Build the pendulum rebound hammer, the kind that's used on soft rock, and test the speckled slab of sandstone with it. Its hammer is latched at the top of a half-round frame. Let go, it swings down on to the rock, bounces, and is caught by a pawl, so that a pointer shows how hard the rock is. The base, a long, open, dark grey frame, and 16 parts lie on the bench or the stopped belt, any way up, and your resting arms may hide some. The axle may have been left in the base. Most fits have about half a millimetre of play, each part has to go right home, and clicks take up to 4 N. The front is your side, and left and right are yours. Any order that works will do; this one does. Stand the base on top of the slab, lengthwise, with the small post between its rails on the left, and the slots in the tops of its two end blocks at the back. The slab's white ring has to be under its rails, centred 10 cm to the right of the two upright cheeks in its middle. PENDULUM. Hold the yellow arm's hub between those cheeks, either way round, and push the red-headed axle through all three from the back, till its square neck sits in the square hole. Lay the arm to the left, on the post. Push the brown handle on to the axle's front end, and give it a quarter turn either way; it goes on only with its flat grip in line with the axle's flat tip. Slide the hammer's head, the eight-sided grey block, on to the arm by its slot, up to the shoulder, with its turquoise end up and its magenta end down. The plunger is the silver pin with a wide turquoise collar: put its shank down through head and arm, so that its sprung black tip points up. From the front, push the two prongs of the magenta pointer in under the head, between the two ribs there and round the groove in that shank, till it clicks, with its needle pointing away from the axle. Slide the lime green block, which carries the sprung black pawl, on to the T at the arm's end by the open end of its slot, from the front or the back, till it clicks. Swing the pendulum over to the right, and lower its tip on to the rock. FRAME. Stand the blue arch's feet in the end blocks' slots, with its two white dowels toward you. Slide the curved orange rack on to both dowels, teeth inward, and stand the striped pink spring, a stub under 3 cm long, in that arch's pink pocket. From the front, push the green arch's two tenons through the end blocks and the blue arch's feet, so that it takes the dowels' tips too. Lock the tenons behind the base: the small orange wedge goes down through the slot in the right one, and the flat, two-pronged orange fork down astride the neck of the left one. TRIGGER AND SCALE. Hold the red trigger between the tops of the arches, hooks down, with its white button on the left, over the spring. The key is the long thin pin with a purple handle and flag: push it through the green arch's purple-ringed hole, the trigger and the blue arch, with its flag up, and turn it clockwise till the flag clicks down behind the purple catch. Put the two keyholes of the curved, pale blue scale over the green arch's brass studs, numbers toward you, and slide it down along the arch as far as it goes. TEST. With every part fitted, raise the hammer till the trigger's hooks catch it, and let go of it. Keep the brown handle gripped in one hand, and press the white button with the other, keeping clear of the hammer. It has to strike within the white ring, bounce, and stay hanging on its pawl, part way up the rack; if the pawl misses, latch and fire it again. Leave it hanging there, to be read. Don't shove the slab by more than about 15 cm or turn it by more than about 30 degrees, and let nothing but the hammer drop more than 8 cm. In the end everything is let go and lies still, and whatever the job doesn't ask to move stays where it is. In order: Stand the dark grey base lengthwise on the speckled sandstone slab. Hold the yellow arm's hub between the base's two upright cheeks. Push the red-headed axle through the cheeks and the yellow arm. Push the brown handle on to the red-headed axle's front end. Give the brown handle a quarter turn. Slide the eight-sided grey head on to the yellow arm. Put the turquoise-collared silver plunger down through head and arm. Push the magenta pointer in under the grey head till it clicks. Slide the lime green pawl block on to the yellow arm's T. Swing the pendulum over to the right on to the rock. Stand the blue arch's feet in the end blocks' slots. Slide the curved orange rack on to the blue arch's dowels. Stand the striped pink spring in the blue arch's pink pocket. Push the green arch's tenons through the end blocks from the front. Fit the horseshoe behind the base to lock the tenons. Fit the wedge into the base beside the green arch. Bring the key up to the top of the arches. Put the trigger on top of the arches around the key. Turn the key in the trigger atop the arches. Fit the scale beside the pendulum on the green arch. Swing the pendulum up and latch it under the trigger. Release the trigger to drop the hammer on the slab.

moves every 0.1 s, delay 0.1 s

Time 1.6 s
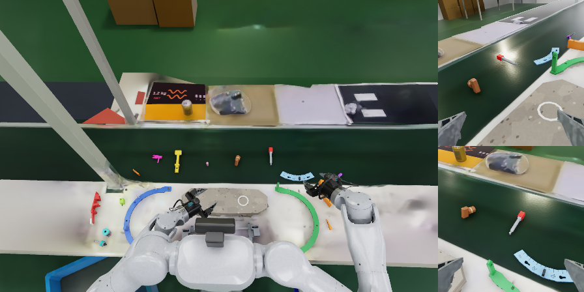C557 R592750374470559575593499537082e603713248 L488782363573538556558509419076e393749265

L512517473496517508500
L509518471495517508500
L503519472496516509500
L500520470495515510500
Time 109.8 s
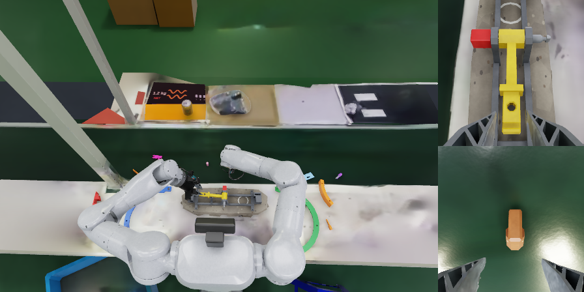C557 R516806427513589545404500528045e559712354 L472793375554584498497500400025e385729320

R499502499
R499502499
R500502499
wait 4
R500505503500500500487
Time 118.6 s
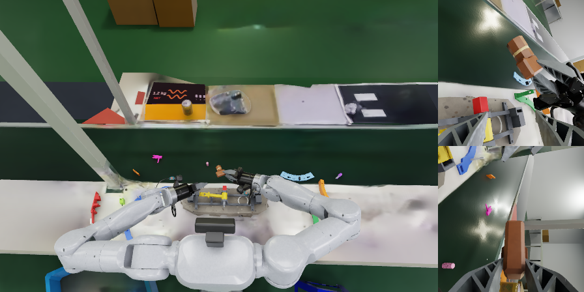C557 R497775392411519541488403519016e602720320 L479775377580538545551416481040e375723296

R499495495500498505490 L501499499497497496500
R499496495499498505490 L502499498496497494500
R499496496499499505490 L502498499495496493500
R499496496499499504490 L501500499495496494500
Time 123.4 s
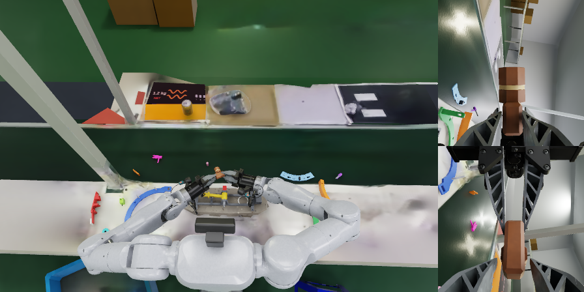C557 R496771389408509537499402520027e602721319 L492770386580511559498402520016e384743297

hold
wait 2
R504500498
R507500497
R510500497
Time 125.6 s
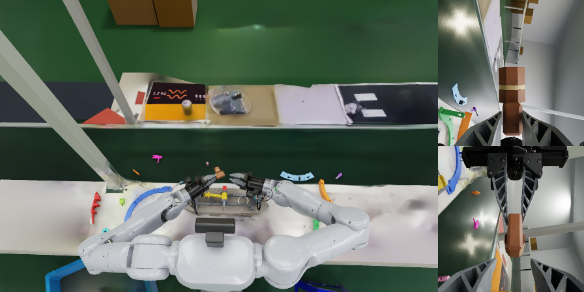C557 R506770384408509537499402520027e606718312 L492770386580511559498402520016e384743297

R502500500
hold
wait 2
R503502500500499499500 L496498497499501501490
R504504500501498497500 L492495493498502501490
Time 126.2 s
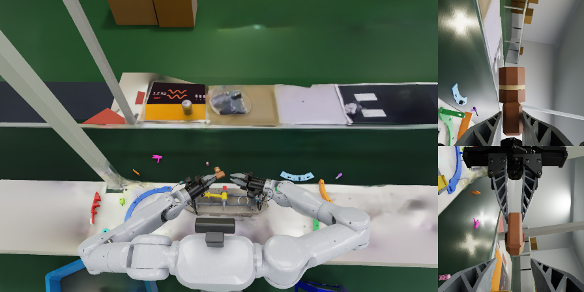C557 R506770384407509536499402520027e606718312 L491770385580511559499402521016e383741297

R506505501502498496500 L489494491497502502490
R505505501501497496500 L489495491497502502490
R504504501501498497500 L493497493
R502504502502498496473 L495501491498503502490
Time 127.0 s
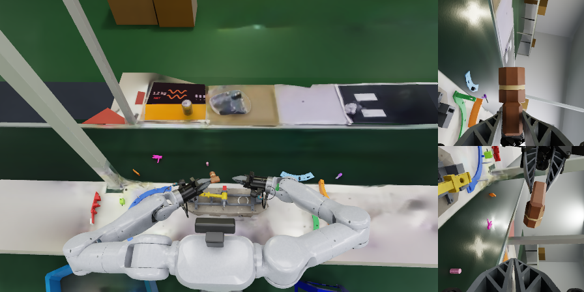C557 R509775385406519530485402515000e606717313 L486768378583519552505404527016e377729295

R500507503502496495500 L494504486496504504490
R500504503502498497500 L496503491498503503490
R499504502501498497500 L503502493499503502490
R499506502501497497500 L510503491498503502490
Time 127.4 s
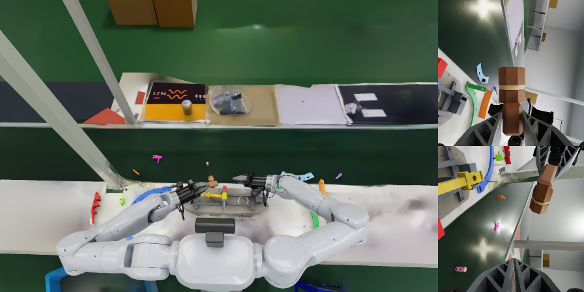C557 R509777385406523526479403512000e605717315 L484770374585525547511405531016e376725295

R499506503501497496500 L514501490498504502490
R499507503501497496500 L514501490499504502490
R498506503502497496500 L513501491499503502490
R499507503502497496500 L513502490498503503490
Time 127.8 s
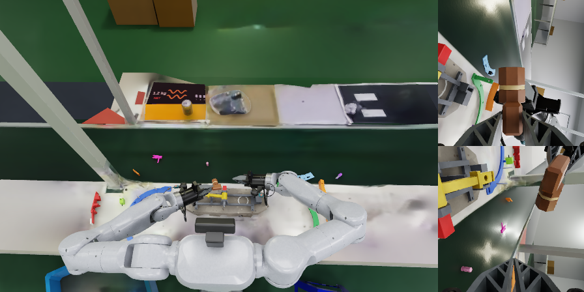C557 R509779386407528523474404509000e604717317 L489770370586529543516407532016e376727295

R499507503502496496500 L514502490498504503490
R499506503501497497500 L512501492499503502490
R498505503501497497500 L511501491499503502490
R498507503501496496500 L511502489499504503490
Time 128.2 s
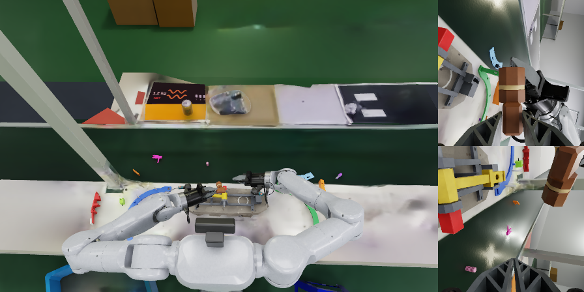C557 R509782387407532519469405506000e603718319 L494771367586533538521408533016e377730296

R499507504502496496500 L512502488499504503490
R499507504502497496500 L512502489499504503490e505511500
R499507503502497496500 L512502488499504503490e505512500
R498508503502496496500 L512502489499504503490
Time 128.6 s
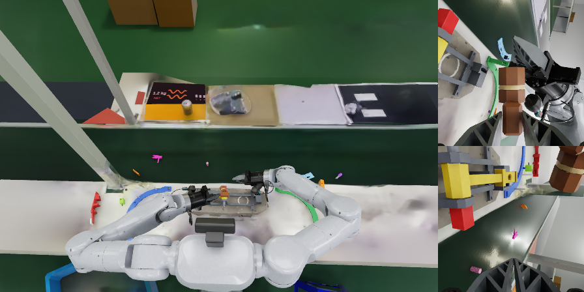C557 R509785388408537516463407502000e601718322 L498772363586538533528410533016e379733297

R498507503501496496500 L512503488498504503490
R498504502501497498500 L508501493
R499505503501497498500 L507501492500503502490
R499508503501496496500 L507504489500503504490
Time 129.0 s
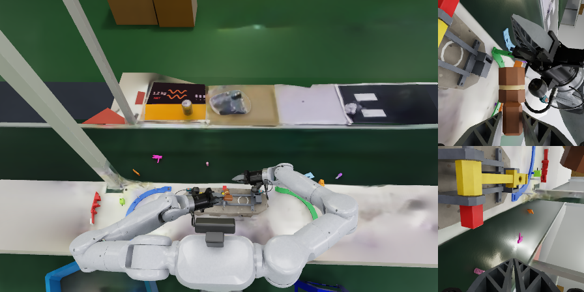C557 R509787389409540512459409499000e599718325 L501774360586542529533411533016e380737298

R498509503502495496500 L510504487499504504490
R498508504502495496500 L510504486499505504490
R499508504502496496500 L510503487500505505490
R498508504502495496500 L510503487500504505490
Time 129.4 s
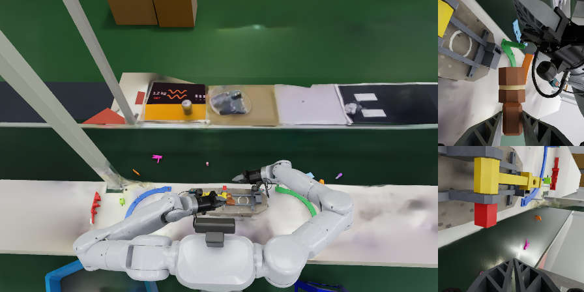C557 R509791390411546507454411494000e597718328 L504776355584549523541414532016e382739300

R498505502501497497500 L507501492500502502490
R497504502501497497500 L508502493500502502490
R498505502501496497500e493495510 L510504492500503504490
R497506503501496497500e491495512 L514503491500504504490
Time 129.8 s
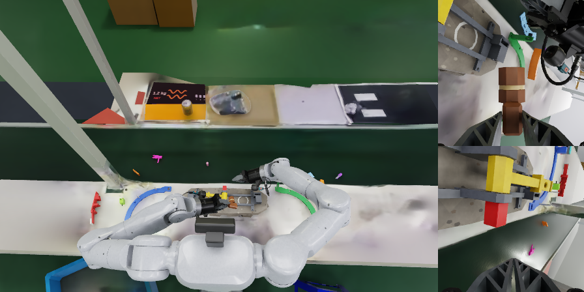C557 R509793390413549503451414490000e595718330 L507777352582553521546417530016e384742302

R498507504502496496500 L514503492500504503490
R497506504502496497500 L514503492500503503490
R497506503502495497500 L513505492500503504490
R497507502501495497500 L514504491500503504490
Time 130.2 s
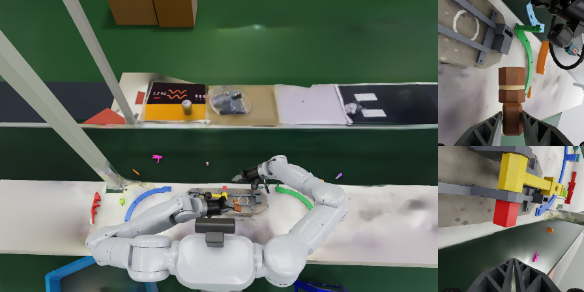C557 R509796391415553499447416485000e592717334 L512779349580558517552419528016e389747305

R498504502501497498500 L510502494500502502490
R497505502501498498500e492495509 L507503492500503503490
R496506502501497497500e490494510 L504508490500504507490
R495507502501496497500 L505508488500505508490
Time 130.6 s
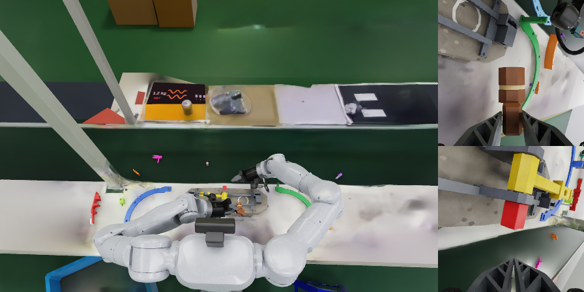C557 R508798392418556496445418482000e589717337 L515781346576563514559423526016e392750308

R495506503501496498500 L506507487501505507490
R497506502501497498500 L505505490501503504490
R497504500 L502506490501503505490
R498502499 L497509490501504508490
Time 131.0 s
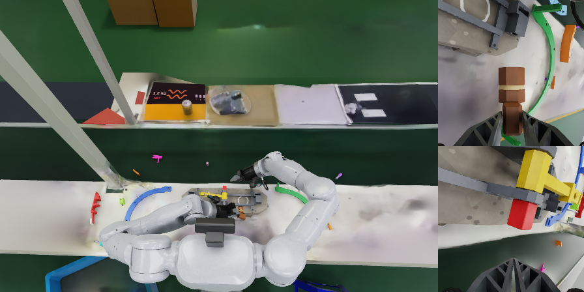C557 R507800393419558494444420479000e586716339 L516784342571570511567429522016e396753312

Re496495504 L497508488501505508490
Re496494505 L497508489502505508490e509506504
L500510490502505510490e514509507
R498499501 L502512490502505511490
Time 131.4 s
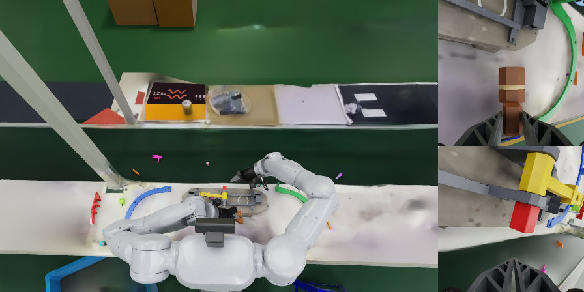C557 R507800392419559494444420479000e586715340 L514789338561579509577438515016e400755315

L503511492503504510490
L502512494503504512490
L500514495504505514490
L501509497503504510490e515495524
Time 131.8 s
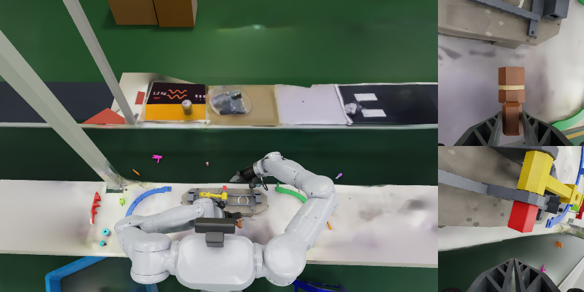C557 R507800392419559494444420479000e585715340 L514794336546588510588453508016e407757321

L496507497502503508490e506488523
Re497494503 L489507501504503509490
Re497493504 L487508501504503509490
L489507500503502508490
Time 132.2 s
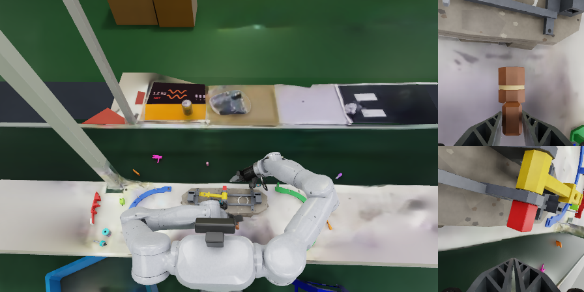C557 R507800392419559494444420479000e585714341 L511797336536593512593464503016e411754329

L490507502503502510490e508484524
L491507504504502512490e513479532
L490506509506503512490
L495504504503502506490
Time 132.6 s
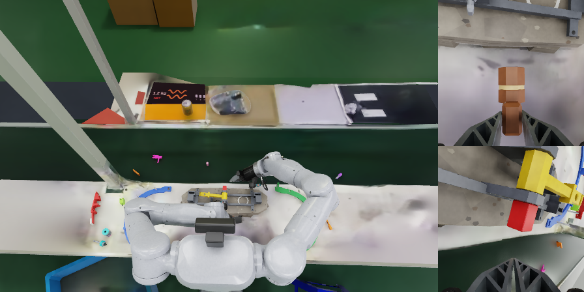C557 R507800392419559494444420479000e585714341 L507800337522596516598478500016e414748337

L495503505503501506490e508479521
L494503505503500507490e512473525
L494502509505501507490
L494502507504502507490
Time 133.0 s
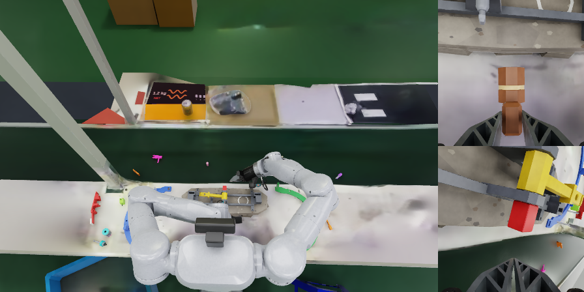C557 R507800392419559494444420479000e584713341 L504801340514597520599486498016e419740345

Re497495503 L494502505503501506490e513478517
Re497494503 L496501505502501504490
L496501505502501503490
L496501504e506483509
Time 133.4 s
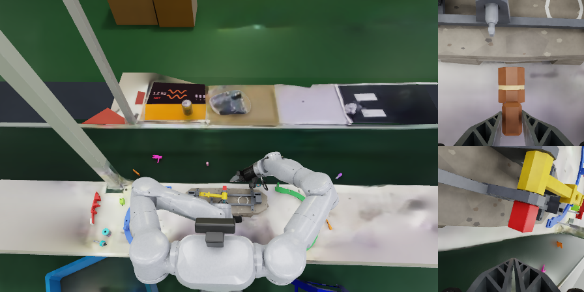C557 R507800393419559494444420478000e584712342 L503801341508597522600492497016e422733350

L496501503501500502490e507478511
L496500507502500503490
L496501505
L496501504501500502490e506483507
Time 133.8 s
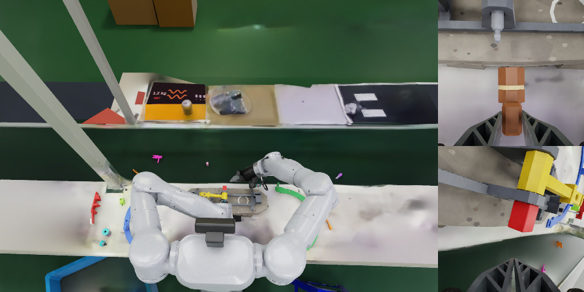C557 R507800392419559494444420479000e584712342 L501801343506597523600495497016e424727353

L495501503501500503490e508477509
L496500506502501503490
L496501505
L496501503501501502490e506482506
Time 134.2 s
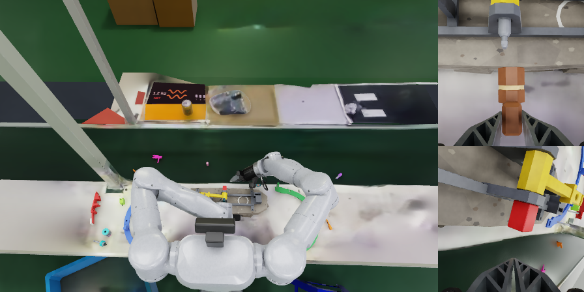C557 R507800393419559494444420479000e584712342 L500801344503597524600497497016e426721355

L495501503e509477507
L496500506502501502490
Re497496503 L497501503
Re497496503 L499501500e504495502
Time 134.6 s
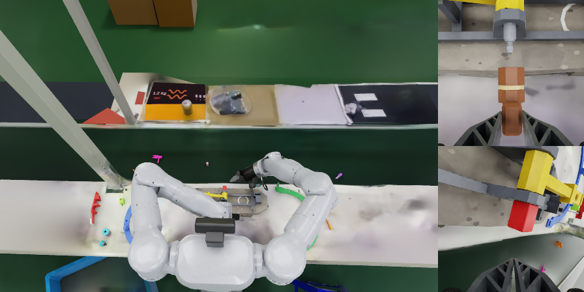C557 R507800393419558494444420479000e583712342 L499802345502597525600499496016e427716357

Le503495501
hold
hold
hold
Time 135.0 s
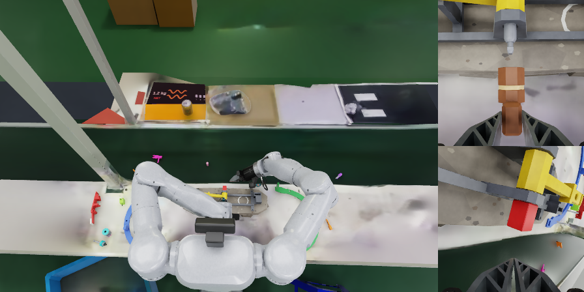C557 R507800393419559494444420478000e583711343 L499802345502597525600499496016e428715357

hold
hold
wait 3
R497502499 L500500502
R494504499 L501500503
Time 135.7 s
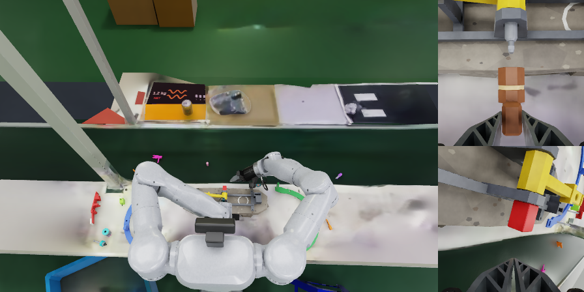C557 R506800393419558494444420478000e583711343 L499802345501597525600500496016e428714357

R492505497 L500499503e506485503
R492505497 L500499503e508481504
R493504497 L500498506
R495503498 L500499503
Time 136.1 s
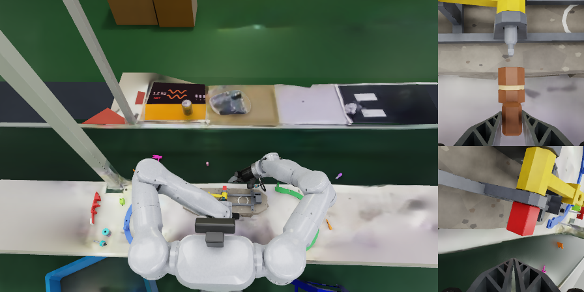C557 R504802392419559494444420478000e582712343 L499802346501597525600500496016e429710358

R496502498 L500500502
R495502499 Le506489502
R494503498501499500500 L500500502e506488502
R494503498 L500499504
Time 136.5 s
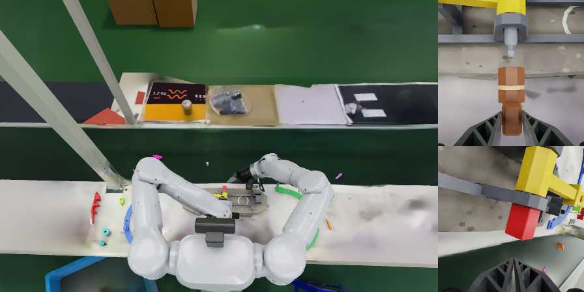C557 R502803392419559494444420478000e581713344 L499802347501597525600500496016e430708358

R495503498 L500499502
R495503498 L500500501
R495503498 L501500502
R495503498 L501500502
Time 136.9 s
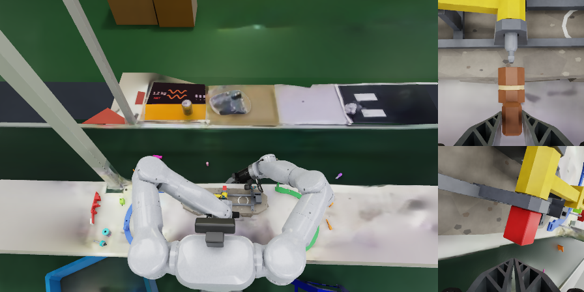C557 R501804391419559494444421477000e580713344 L499802348501597525600500496016e431707358

R496502499
R496502498
R497502497
R497502496
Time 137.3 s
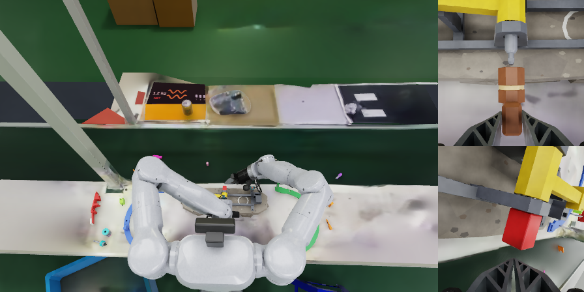C557 R500805391419559494444421477000e580714344 L499802348501597525600500496016e431707358

R498501496
R500500497 Le502495501
Le502495501
hold
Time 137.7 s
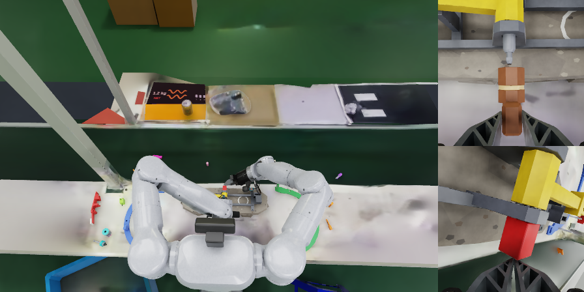C557 R499805389419559494444420477000e580714344 L499801348501597525600499496016e431706358

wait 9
L500500502
L500500504
L500500505
L500500505
